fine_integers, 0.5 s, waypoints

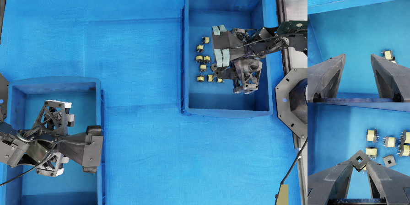R 63 -192 111, -9 39 -92, 99 8 -7, 13. L -96 180 137, 22 -15 -96, -96 12 -24, 30. Camera -163 9 802, 21 -4 -98, 0 -100 4
6283,-19164,11146,-18963,-20345,-3210,1349,-9611,17967,13686,-19962,22993,-4015,3005

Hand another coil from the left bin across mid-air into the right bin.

7126,-23667,6641,-21037,-21282,-1960,0,-11082,21292,10881,-22328,21641,-1405,2980
